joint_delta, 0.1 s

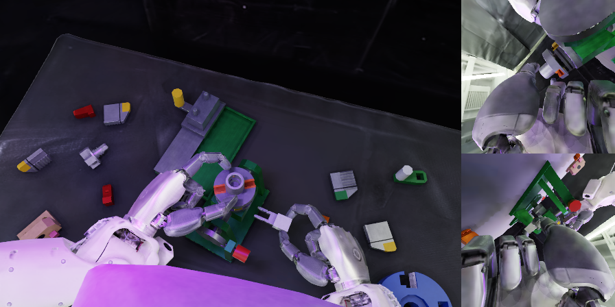R joints 31 -57 16 108 -89 -37 -10, 368 -58 72, 27 84 -47, -95 32 3, 19, tips -41 -81 196, -41 -110 199, -21 -75 99, -2 -79 92, 15 -87 82. L joints 49 -59 0 117 -71 -55 -4, 388 59 180, 40 -88 -26, 91 41 0, 46, tips -51 70 199, -49 125 200, -20 75 102, 0 77 96, 19 83 84. Camera 187 3 796, 38 9 -92, 24 -97 0

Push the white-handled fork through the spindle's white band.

R500500500500500500500481i500500500l500500500 L501509500495497500494502t500501500i500500500m500500500r500500500
